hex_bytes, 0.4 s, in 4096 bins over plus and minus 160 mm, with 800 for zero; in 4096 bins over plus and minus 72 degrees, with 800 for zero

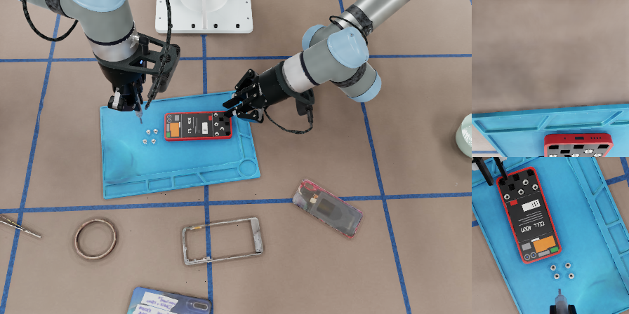R -170 666 417, -1 100 0, -26 0 -97, 15. L 24 767 469, -72 70 -4, 6 0 -100, 22. Camera 805, 5 91 41, 100 -5 0

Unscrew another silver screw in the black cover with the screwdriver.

9D87978898027FD8ADFFF7FD802804800800800BFE
